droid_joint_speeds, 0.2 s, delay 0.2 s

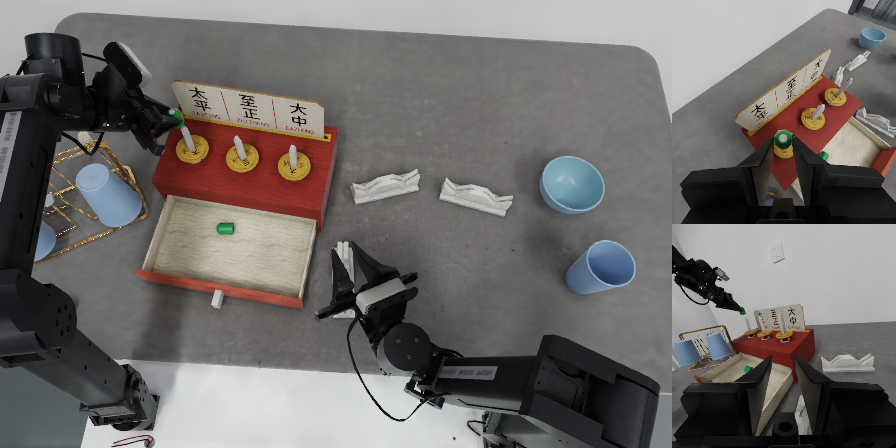R joints 67 88 16 74 37 10, 247 -27 161, 88 47 -2, 46 -86 -20, 32. L joints 9 101 97 -56 35 47, 437 266 228, 48 -50 -72, -73 -68 -1, 22. Camera -1 -8 876, 38 0 -92, 5 -100 2

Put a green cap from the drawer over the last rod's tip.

[0.00, 0.00, 0.00, 0.00, 0.00, 0.00, 0.63, -0.01, 0.00, 0.00, 0.00, 0.00, -0.01, 0.94]
